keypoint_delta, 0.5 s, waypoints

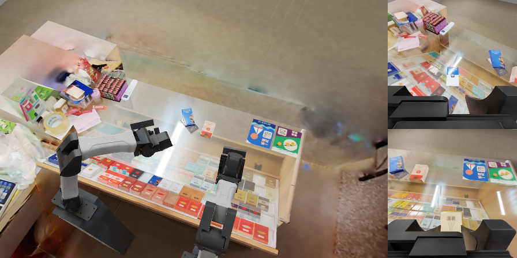R 153 1182 487, 17 72 67, 97 -1 -23, 50. L -207 1118 577, -20 72 66, 96 2 26, 73. Camera 1223, 0 86 52, 100 0 0

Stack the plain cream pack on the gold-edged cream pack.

R505498505506494505496495506 L500500500495499499504500501
